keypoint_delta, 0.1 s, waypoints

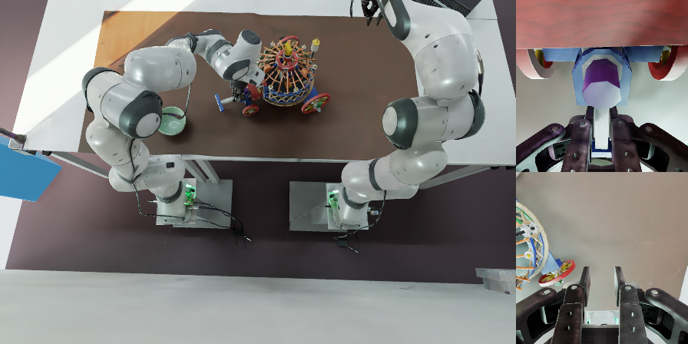R 406 767 749, 4 100 -2, 100 -4 -2, 28. L -104 1064 622, -24 97 -9, 36 1 -93, 16. Camera 1142, 0 97 25, 100 0 0

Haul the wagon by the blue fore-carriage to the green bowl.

R500500501504500499495500500 L457499487496500514507500485
